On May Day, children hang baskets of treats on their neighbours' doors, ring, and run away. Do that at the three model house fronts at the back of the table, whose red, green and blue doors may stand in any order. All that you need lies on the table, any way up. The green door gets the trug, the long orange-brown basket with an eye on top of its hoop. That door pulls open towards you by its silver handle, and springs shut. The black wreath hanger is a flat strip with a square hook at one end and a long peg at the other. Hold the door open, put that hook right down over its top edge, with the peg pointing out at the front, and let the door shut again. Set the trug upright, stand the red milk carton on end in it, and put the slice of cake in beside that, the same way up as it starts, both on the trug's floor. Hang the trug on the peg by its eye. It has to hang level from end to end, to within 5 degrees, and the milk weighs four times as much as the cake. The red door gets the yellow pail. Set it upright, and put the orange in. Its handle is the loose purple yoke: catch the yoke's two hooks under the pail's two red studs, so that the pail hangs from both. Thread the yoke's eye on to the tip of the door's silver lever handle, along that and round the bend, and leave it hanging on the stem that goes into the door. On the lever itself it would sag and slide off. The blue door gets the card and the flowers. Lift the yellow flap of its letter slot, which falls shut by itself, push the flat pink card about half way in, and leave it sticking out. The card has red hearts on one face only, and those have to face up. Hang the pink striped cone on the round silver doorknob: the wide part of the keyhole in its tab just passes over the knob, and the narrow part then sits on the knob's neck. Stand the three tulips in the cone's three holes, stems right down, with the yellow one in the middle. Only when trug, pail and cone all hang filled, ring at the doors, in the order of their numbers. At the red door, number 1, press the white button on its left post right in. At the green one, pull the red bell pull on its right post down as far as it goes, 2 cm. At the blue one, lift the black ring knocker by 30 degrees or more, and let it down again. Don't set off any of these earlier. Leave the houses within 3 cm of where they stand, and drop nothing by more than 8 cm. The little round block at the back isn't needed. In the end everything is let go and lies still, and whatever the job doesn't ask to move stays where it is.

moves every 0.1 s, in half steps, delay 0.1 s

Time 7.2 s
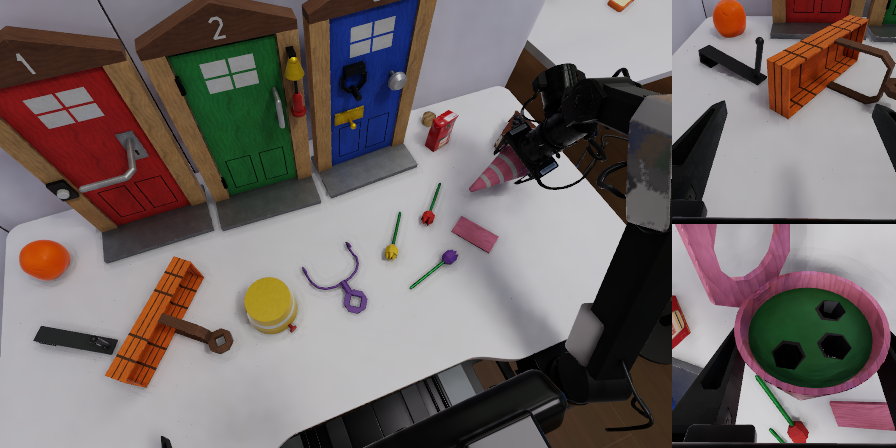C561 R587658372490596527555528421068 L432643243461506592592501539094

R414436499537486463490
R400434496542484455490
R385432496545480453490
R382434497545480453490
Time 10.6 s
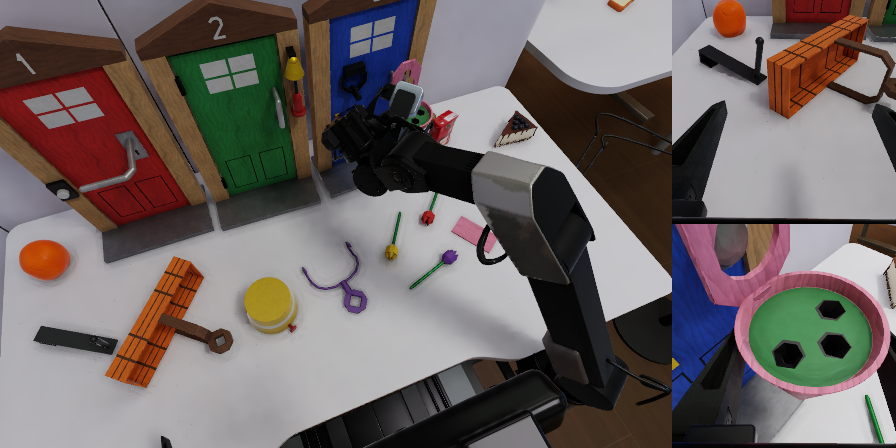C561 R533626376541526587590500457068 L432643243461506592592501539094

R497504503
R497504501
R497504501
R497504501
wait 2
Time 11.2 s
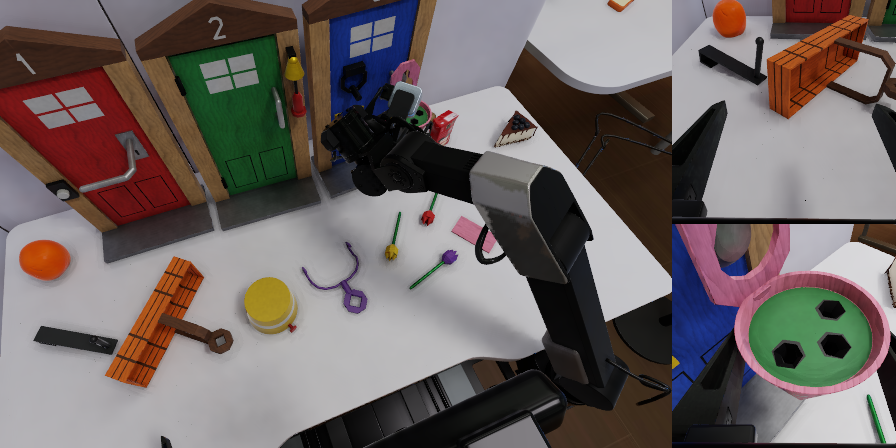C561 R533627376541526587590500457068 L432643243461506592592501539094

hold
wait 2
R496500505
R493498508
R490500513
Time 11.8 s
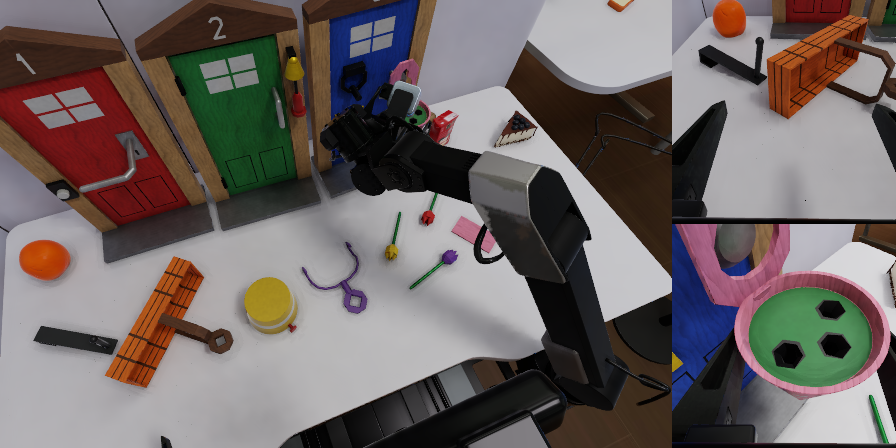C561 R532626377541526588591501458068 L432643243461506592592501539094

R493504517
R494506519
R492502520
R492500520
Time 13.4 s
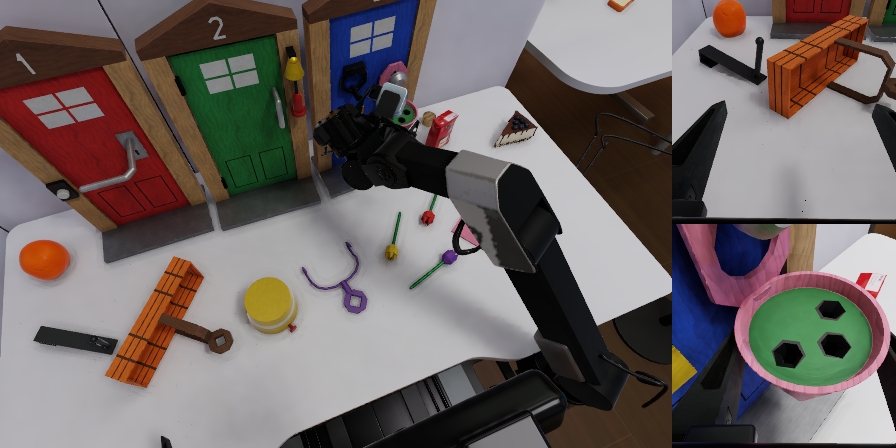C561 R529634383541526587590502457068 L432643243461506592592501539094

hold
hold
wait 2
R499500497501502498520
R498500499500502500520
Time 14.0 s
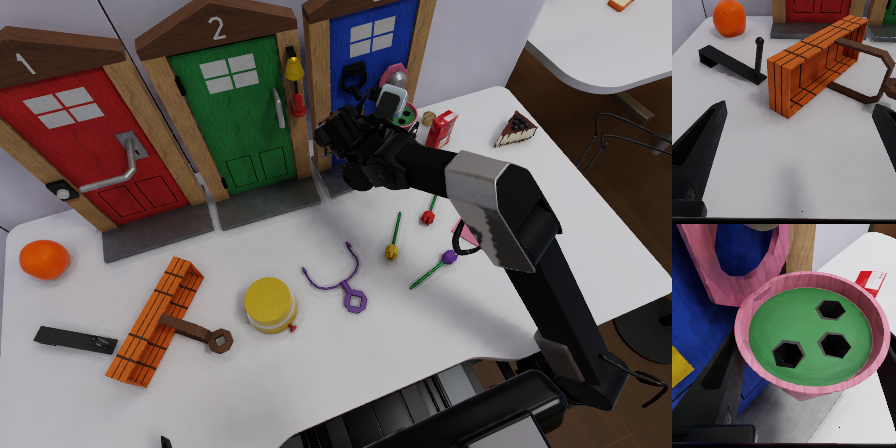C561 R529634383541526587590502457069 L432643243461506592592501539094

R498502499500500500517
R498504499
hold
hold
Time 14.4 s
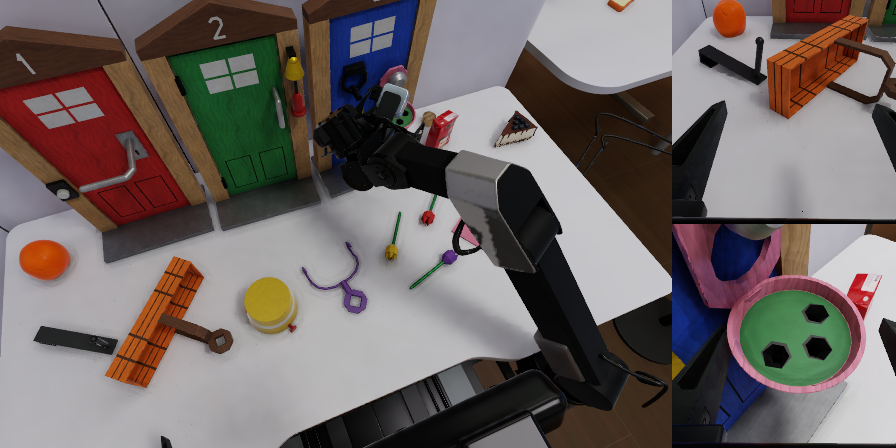C561 R529633383542525587590502456086 L432643243461506592592501539094

hold
R490496481
R480490464
R474484448499498497500
R474484442498496495500
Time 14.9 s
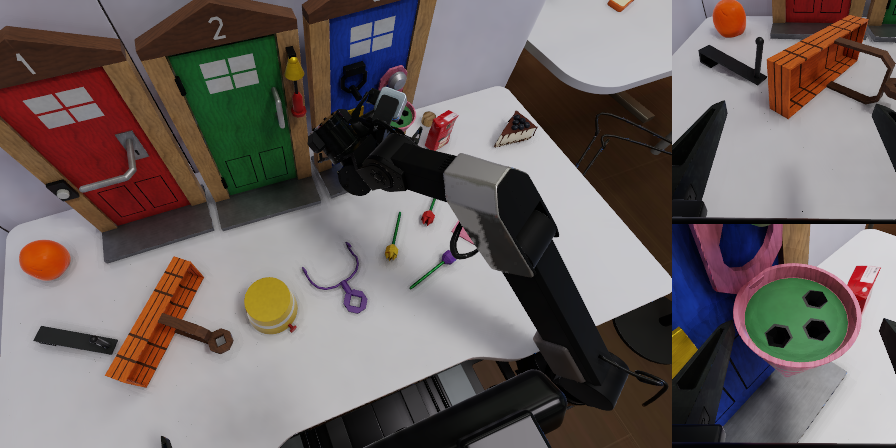C561 R527632379541527587590503457087 L432643243461506592592501539094

R491496449488488493481
R507504455478480491481
R537508463467472491489
R554508468463468491500
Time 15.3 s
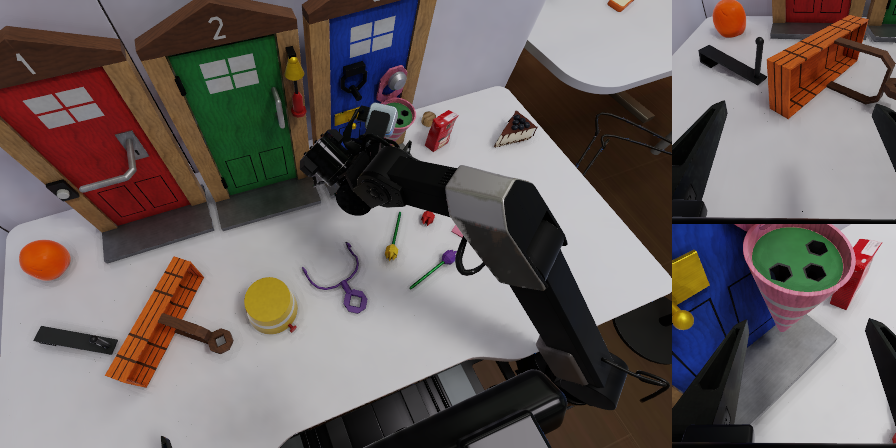C561 R524636369532536588595492468069 L432643243461506592592501539094

R569508468460466492500
R572510467456464491500
R573512465454462490500
R573514465454464490500
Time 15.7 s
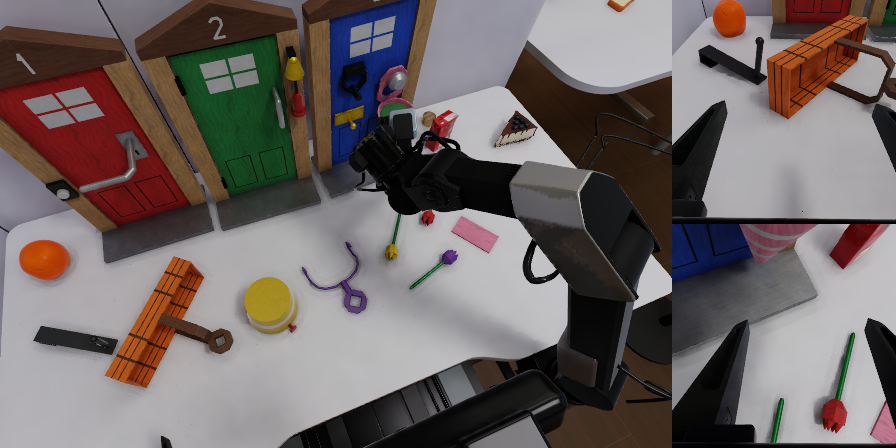C561 R534643362509565575597478507068 L432643243461506592592501539094

R573516465455464488500
R572520467453464487500
R569524470453464487500
R568528471453466487500
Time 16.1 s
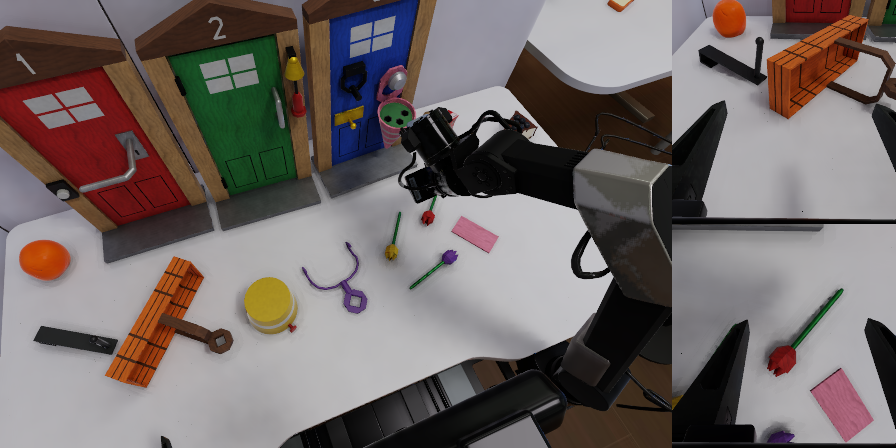C561 R543648355497585553589478540068 L432643243461506592592501539094

R566530471454466486500
R566532471452464485500
R561536471452468485500
R557536476456472486500
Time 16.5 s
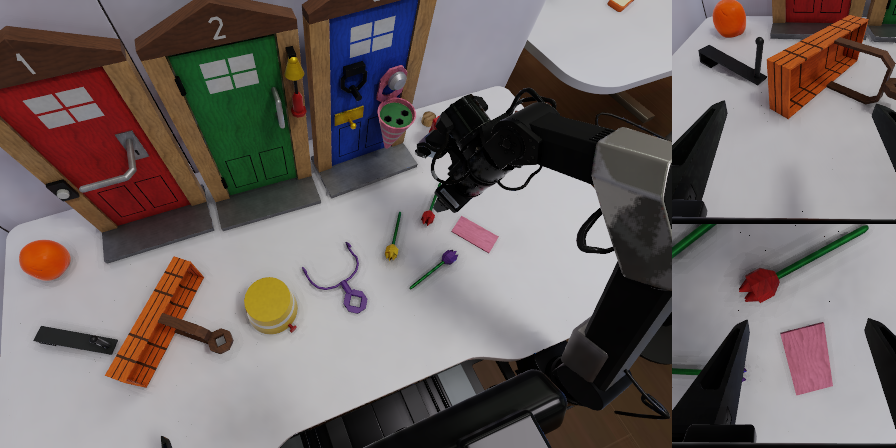C561 R554653348494597522570488570068 L432643243461506592592501539094

R544530481466478488500
R536524486473486491500
R520514493485494494500
R512508498493500495500
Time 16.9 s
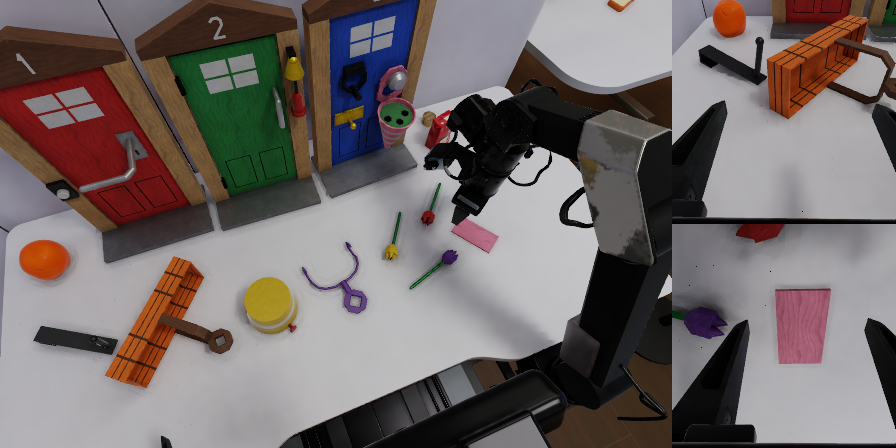C561 R561657344498600501558500582068 L432643243461506592592501539094

R507502499
R507502499
R507500499
R505500498
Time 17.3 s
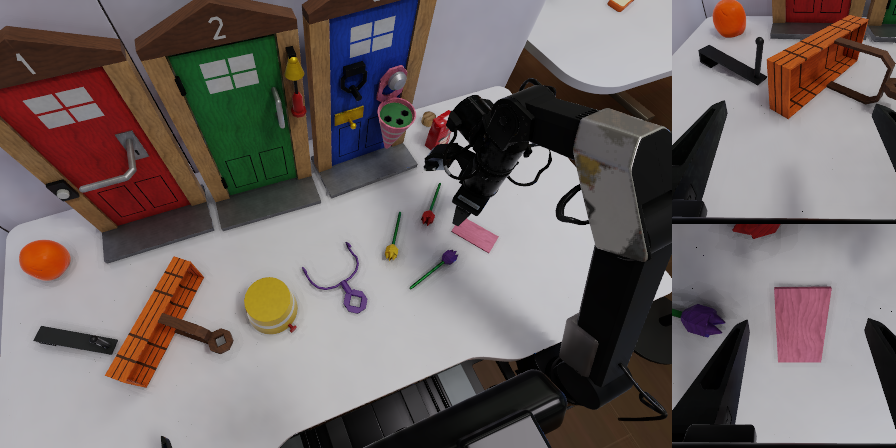C561 R561658344499600500558501582068 L432643243461506592592501539094

R504500500
R504500502
hold
hold
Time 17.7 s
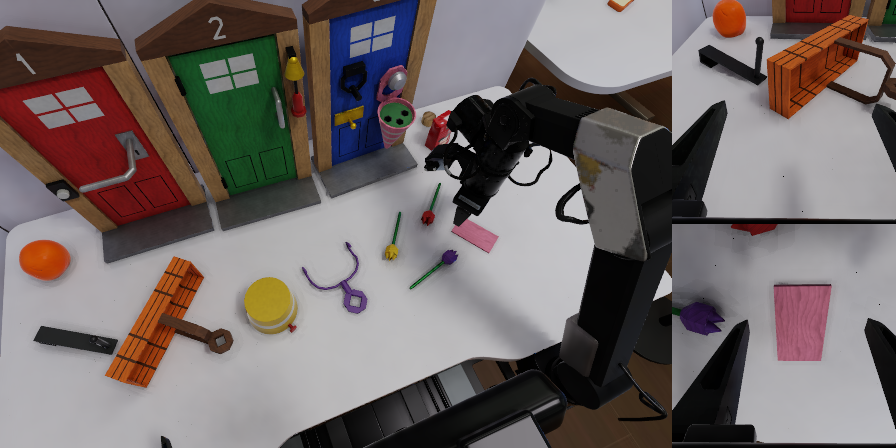C561 R562658344499600499558501581068 L432643243461506592592501539094

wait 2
R502522496
R502540494499502497500
R504544491
R502538494
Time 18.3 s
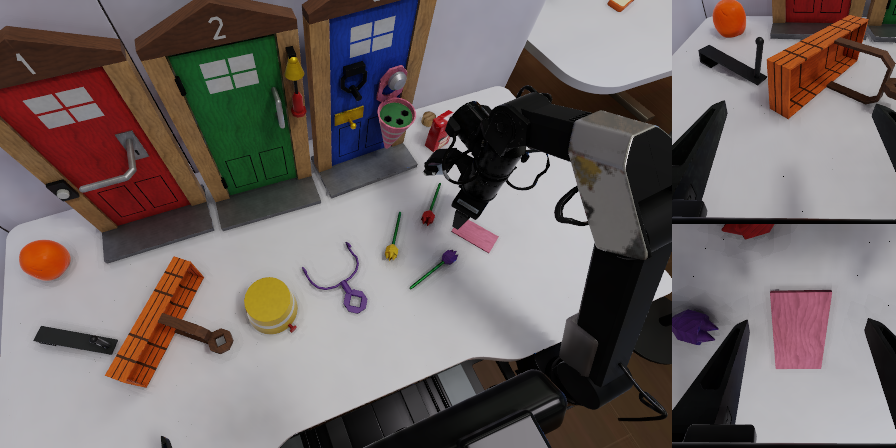C561 R562663344500600499559500581068 L432643243461506592592501539094

R500532496
R500526496
R499520497
R499516497
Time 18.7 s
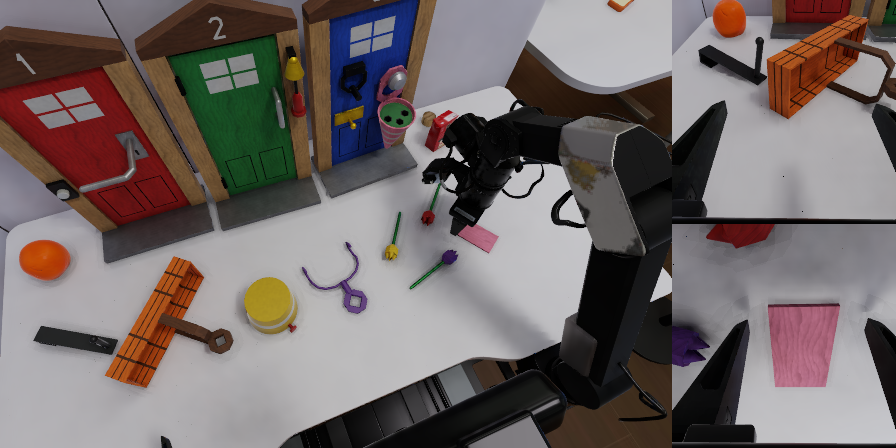C561 R563668343500600499559501581068 L432643243461506592592501539094

R498516499
R499518497
R499518497
R499512497
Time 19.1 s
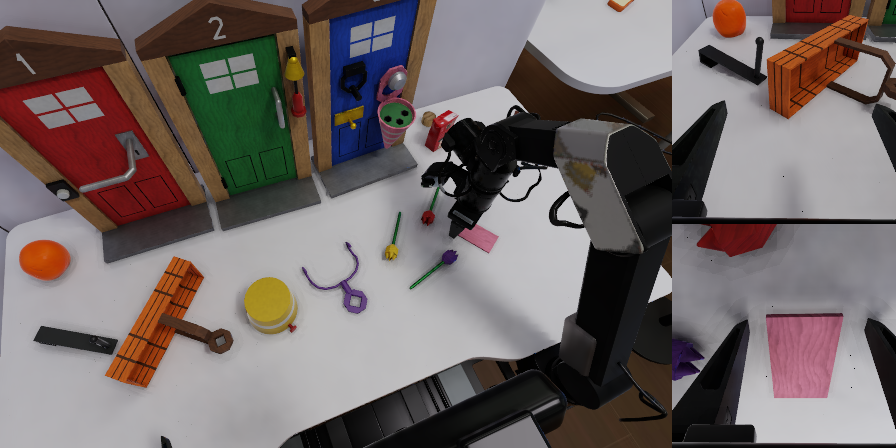C561 R563670343500600499559500581068 L432643243461506592592501539094

R498508499
R498510499498502499460
R499510497498502499460
R499508497499500497460
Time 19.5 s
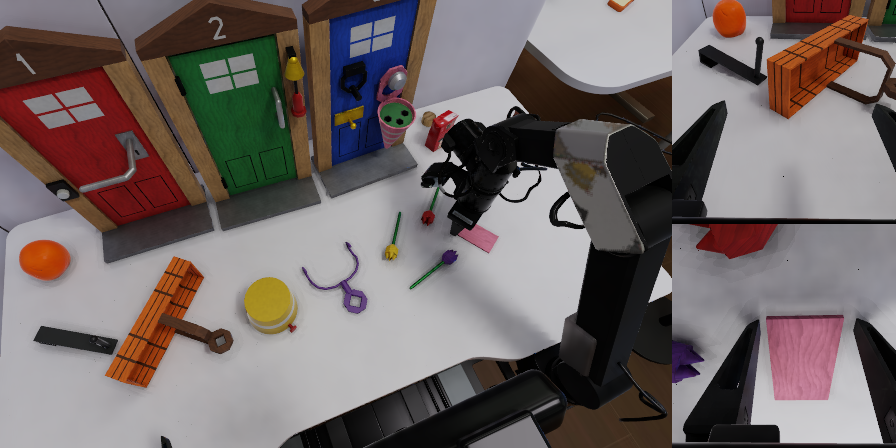C561 R562670343500600500559500581050 L432643243461506592592501539094

R499508497499500497460
R499508497499500497460
R499508497498500499460
R499508497
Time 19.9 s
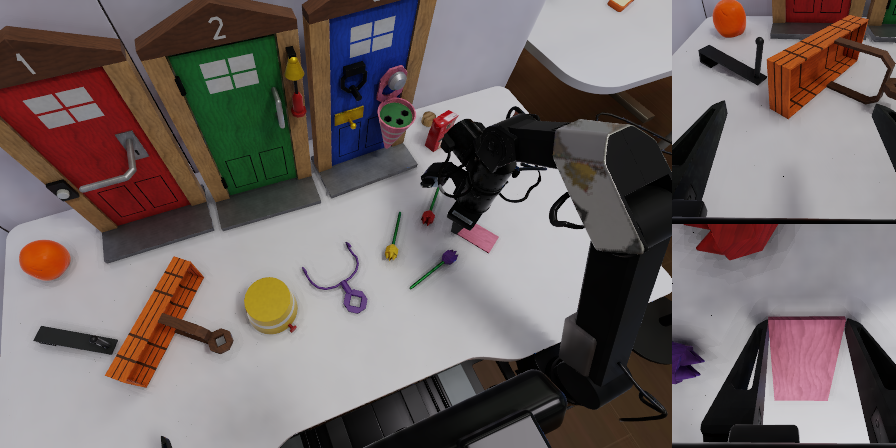C561 R562670343500600500559500581044 L432643243461506592592501539094

R499508497
R499508497
R499508497
R499508497
R499508497
R499508497
R499508497
R499508497
R499508497
R499508497
R499508497
R499508497
R501484498 L497480507
R503460499 L493458517
R490438494500502506490 L489438528
R476424495501502513490 L486428533
R454424481498506525490 L484440534
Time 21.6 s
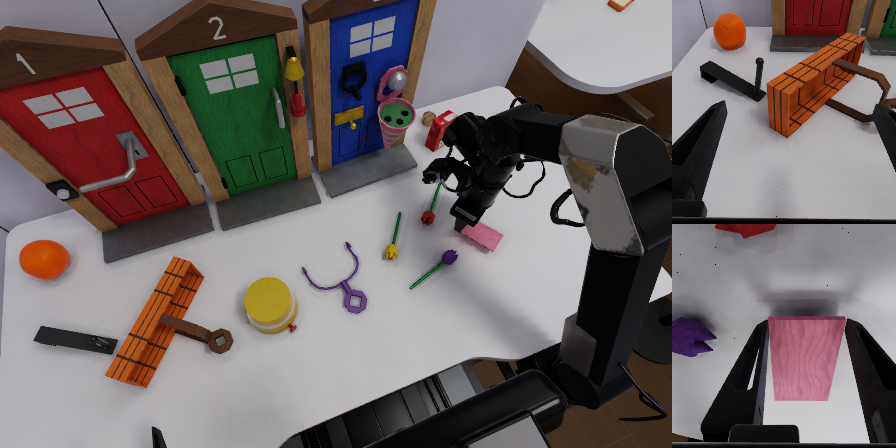C561 R562664342500600496559503580044 L430635246462506592592501538094

R436430472495510535490 L483456532
R414426456490512546490 L489476526
R401416451489514554490 L492486520
R400412444490512556490 L492492519
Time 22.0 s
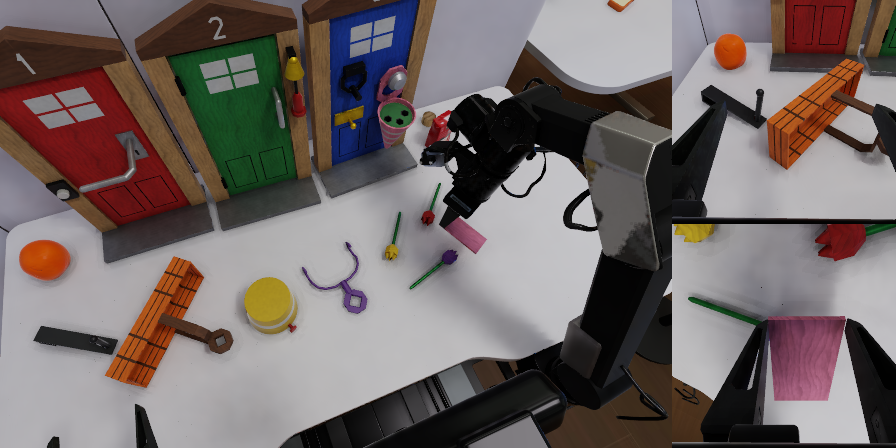C561 R548652335473596490563526573044 L428627252461507592592501539094

R400412442490512556490 L492494519
R399410440490512556490 L491492527
R400410438490512556490 L489492532
R408414439491510555490 L488482551
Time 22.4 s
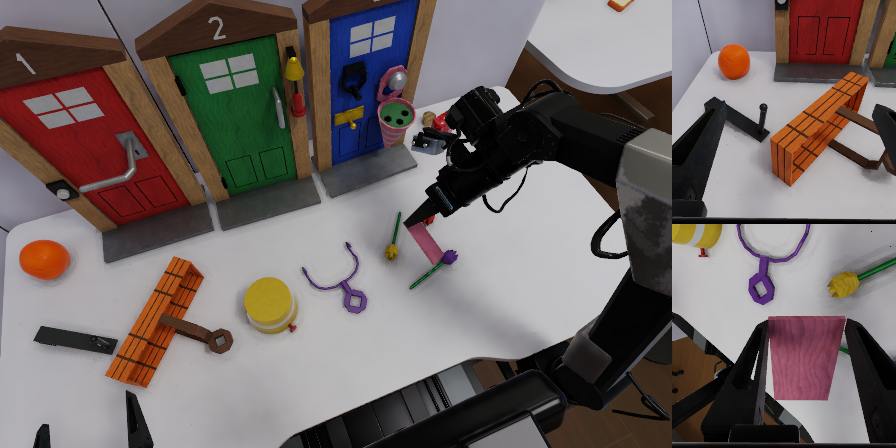C561 R528636326438577486556556561044 L426624256460505592592501540094

R416420440494508552490 L476472564499502497500
R426426444495508545490 L490470567505510487474
R432432444496506542490 L502468559513514479474
R437436448497506540490 L528468548517528470485
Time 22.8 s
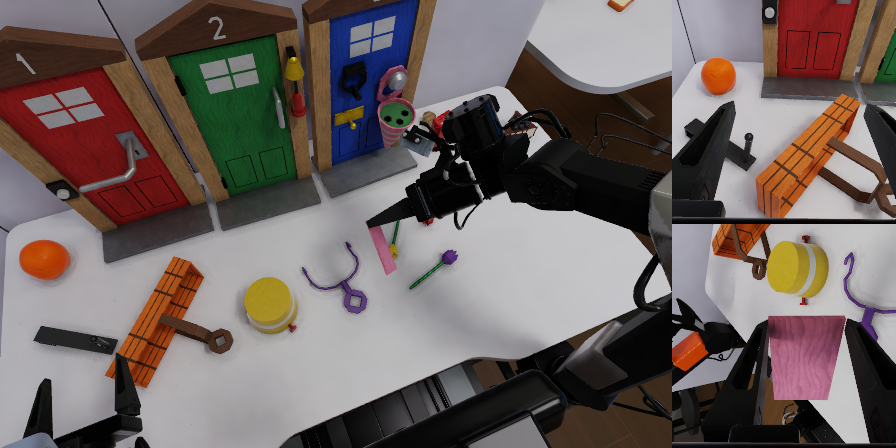C561 R509621316413549489538579549044 L424619268466505594594492534070

R440440452497506540490 L547464545522538462500
R437442453495506539490 L551462534522538457500
R433446451493506538490 L557466530518542456500
R429442445492506542490 L562466523513544453500
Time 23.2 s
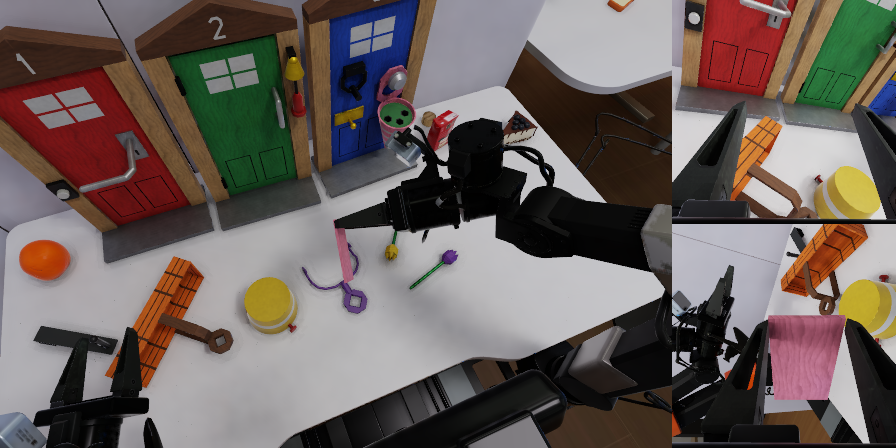C561 R497610309403523494519589542044 L435612275495496600591459503069

R424440443491506544490 L562468519510546454500
R429450445490504539490 L562468512505548457500
R433456451492502536490 L561474510500548457500
R449470462494502526490 L559476503495548459500
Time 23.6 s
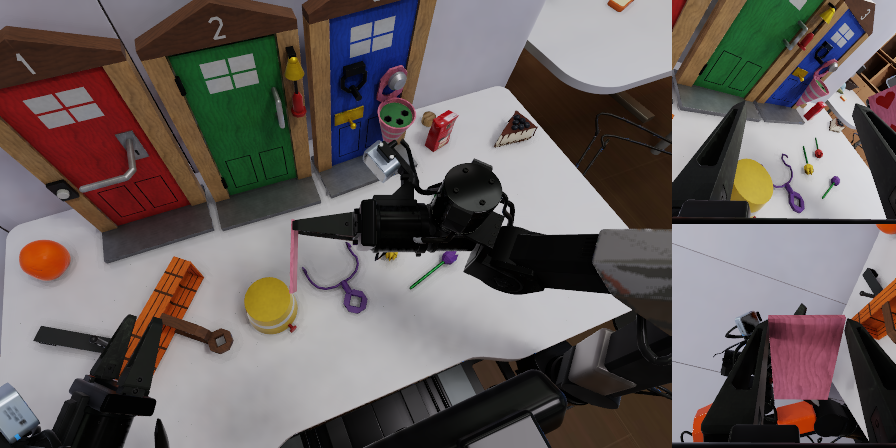C561 R485598302400497500497593536044 L446606278522490597572434477069

R461482469495500517490 L562480497492552462500
R480488481496500509490 L558482489486552464500
R491494490 L555486486482552465500
R498494495 L552490484480548470500
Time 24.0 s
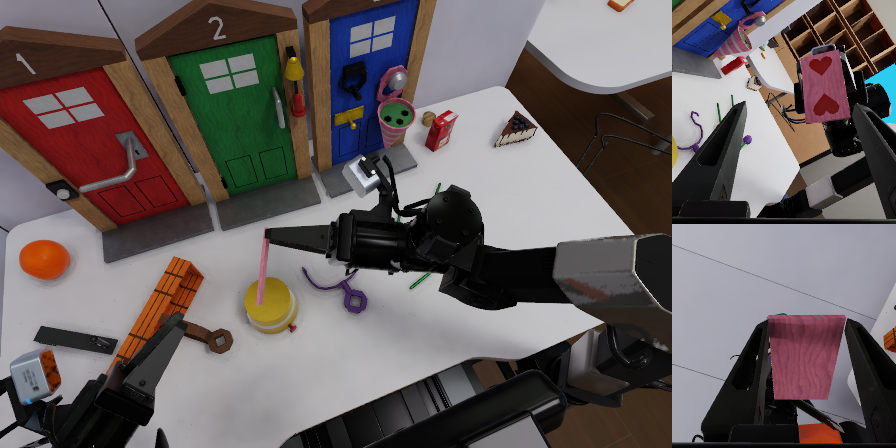C561 R479596298401488502489594533044 L459603276552486584537415463069

R500492496 L547496485477546478500
R500492494 L544496503482532486500
R500492494 L544492520490516492500
R500492496 L543494526495510496500
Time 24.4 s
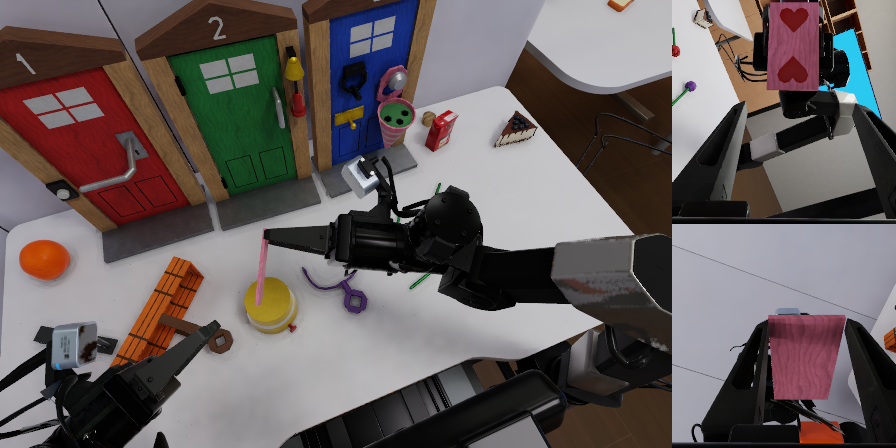C561 R479596298401487502489594533044 L469601275571487569514406469069

R501494498 L539496527498506499500
L521498517
L511500505
hold
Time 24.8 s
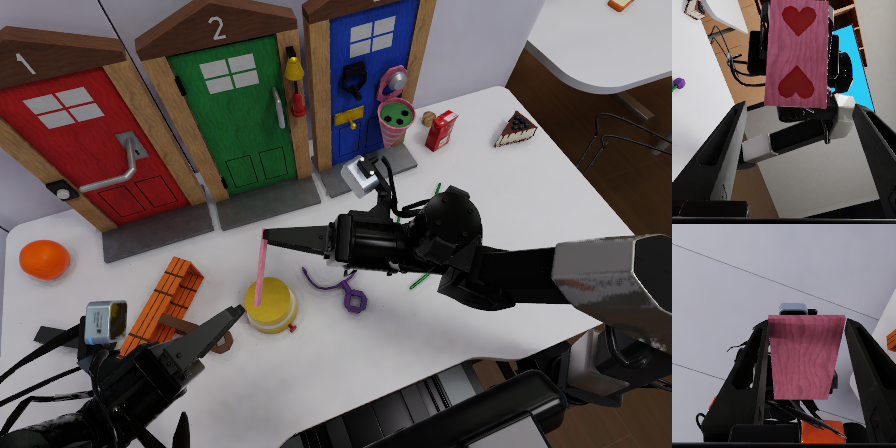C561 R479596298401487502488594533044 L473601279572487568512406469069

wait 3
L508498507
L512498513501502503500
L516498513
L511500511
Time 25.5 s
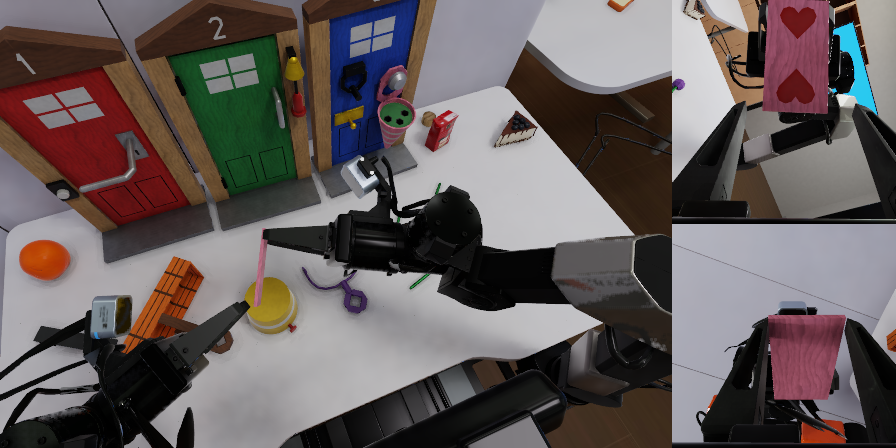C561 R479596298401487502488594533044 L475600280573488567513406469069

L510498508
L510498508
L511498509
L511500509
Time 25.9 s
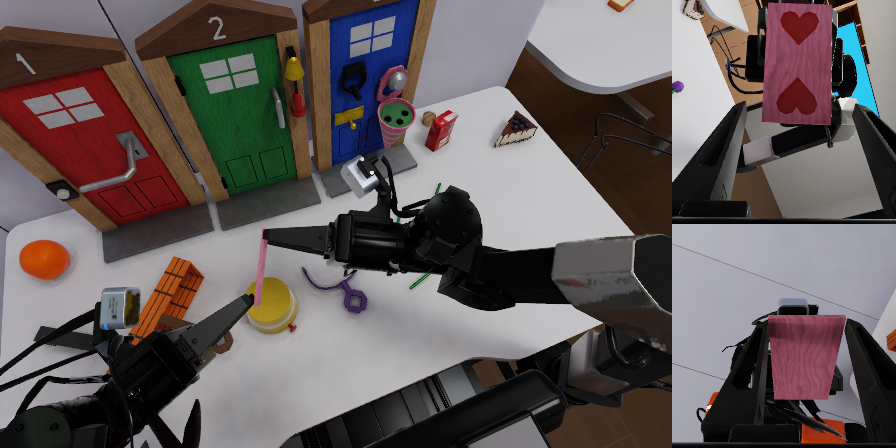C561 R479596298401487502488594533044 L477600282573488567513406469069

L506500507500500500460
L504500502500500500460
L502500501500500500460
L503498499500500500460
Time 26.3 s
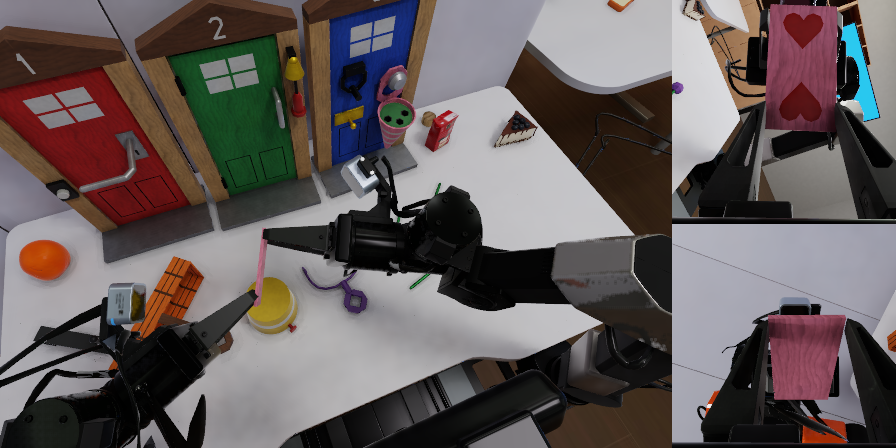C561 R479595298401487502488594533044 L478600283573488567513406469044

L501498498500500500460
L501500498500502500460
hold
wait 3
R500500500500500500520
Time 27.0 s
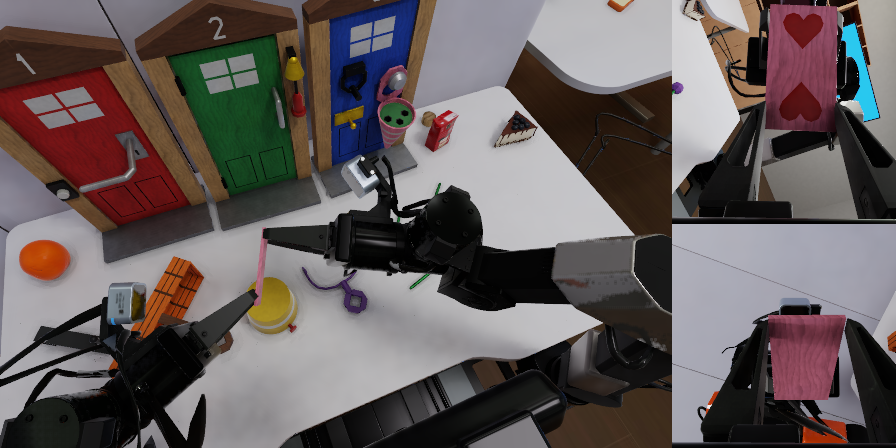C561 R479595298401487502488594533044 L478600283573488567513406469044

R500500500500500500520
R500500500500500500517
hold
hold
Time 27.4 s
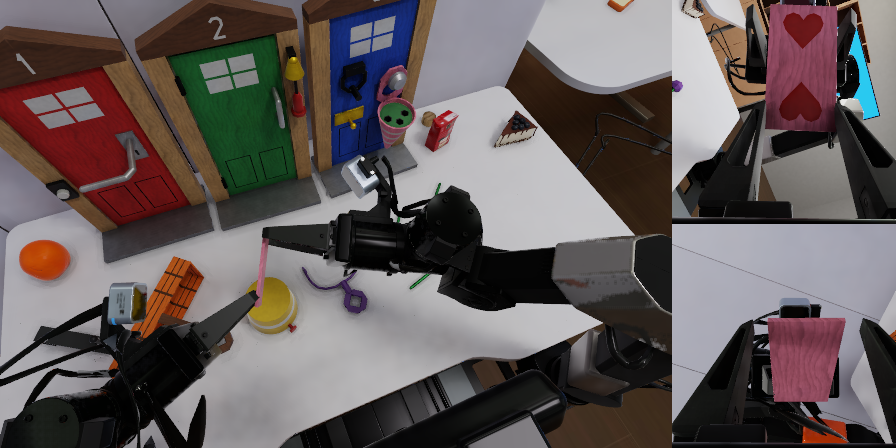C561 R479595298401487502488594533062 L478600283574488567513406469044

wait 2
R526504500
R554506500
R566502503
R563494504
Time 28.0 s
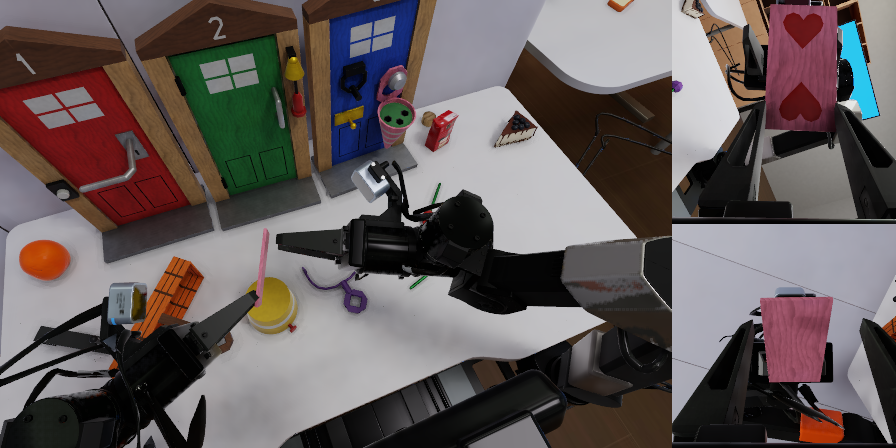C561 R484598297401488501489594533062 L478600283574488567513406469044

R540492503
R518492503
R506494502
R504496502
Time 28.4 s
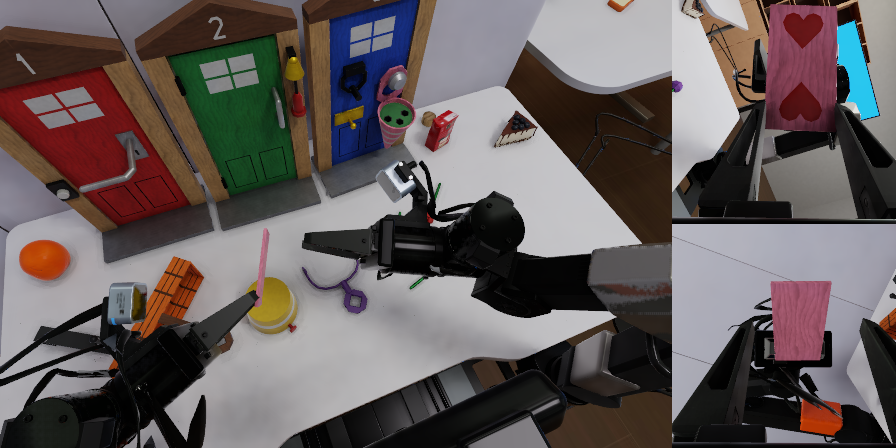C561 R490597297401487501488594533062 L478600283574488567513406469044

R504496502
R504496502
R501496503
R501498503
hold
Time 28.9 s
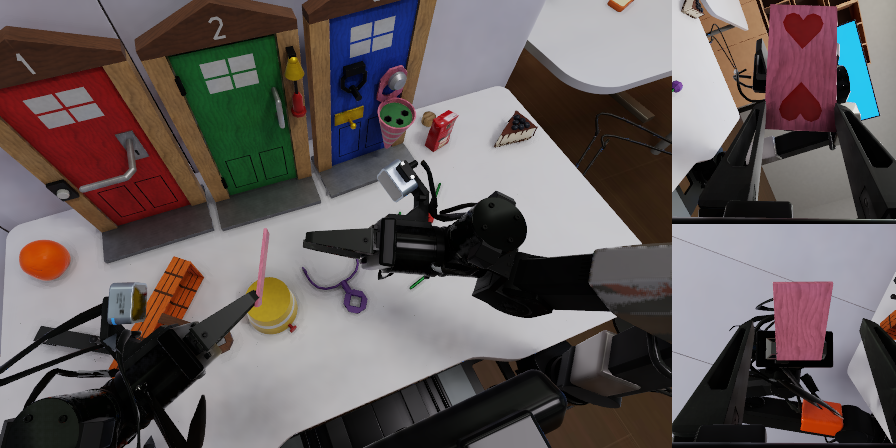C561 R490597297401487502488594533062 L478600283574488567513406469044

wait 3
R510510502512492496505 L493508491504500512490
R520520504525486491505 L484516481507500526490
R534532516541482489500 L479522472511504537490
R544536520548476487500 L477524467516508541490
R547540528549478485500 L488534482514510540490
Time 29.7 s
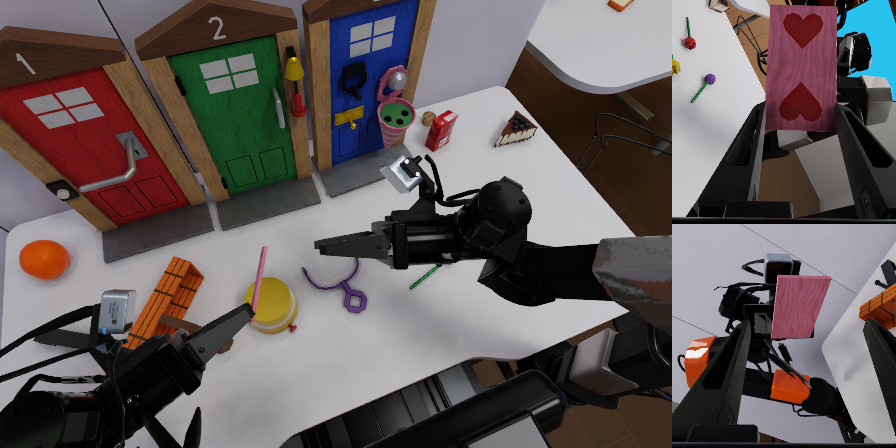C561 R495601297401493485486584553067 L476605279577500564531413462044

R547542528550478484500 L502536496514510540490
R542532524545480486500 L514536508514516540490
R538524522539482490500 L519538516514520540490
R532522517534484490500 L522540520513524538490
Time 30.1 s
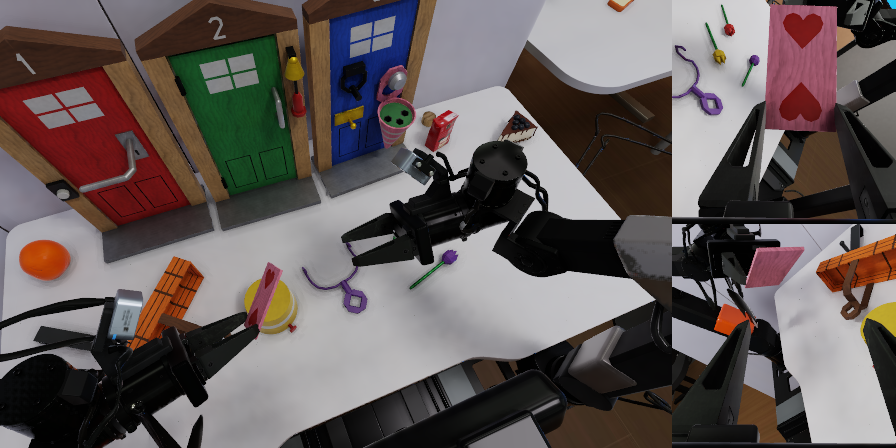C561 R503610300406512469482562576067 L476613278580516558552432448044

R527524518528486490500 L523538518514528536490
R524522514525486491500 L527538519516532535490
R524520514523488490500 L530538523515532532490
R523522514524488488500 L538538533516534530490
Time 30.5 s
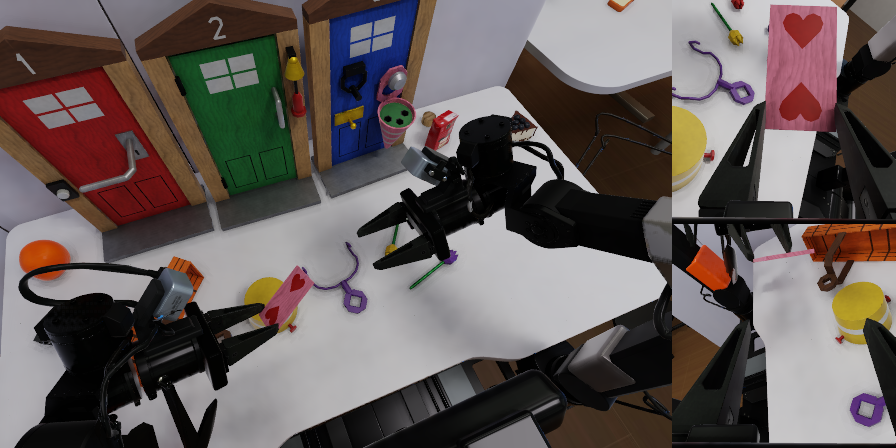C561 R509614302411524462475543587067 L480621282584531545555455429044

R523524514524488488500 L547536543515534528490
R523526514524486488500 L550532546512530522490
R524530514527486487500 L551526545510528517490
R506534507520490489500 L540518534508522512490
